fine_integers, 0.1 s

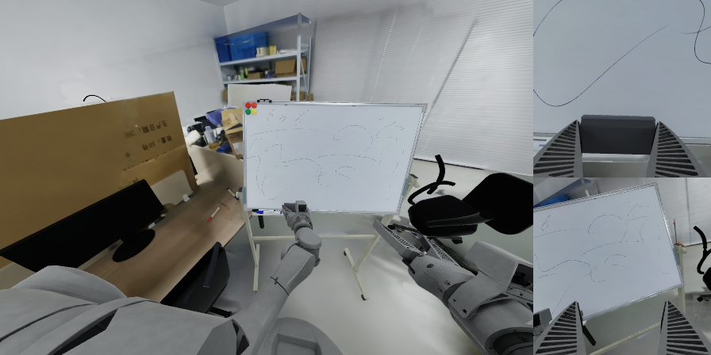R 364 -245 278, 94 3 -34, -8 -95 -30, 119. L 631 48 64, 90 18 -40, 16 -98 -7, 108. Base. Head 12 36. Camera 49 37 674, 79 20 -58, 19 -98 -8
36380,-24533,27838,-23892,3473,-16752,11868,63123,4843,6375,-25099,-1402,-16225,10769,0,0,0,2039,6264

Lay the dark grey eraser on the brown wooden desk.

36388,-24524,27861,-23892,3471,-16756,11868,62976,6145,6873,-25104,-1345,-16343,9764,-4,1,0,2039,6263
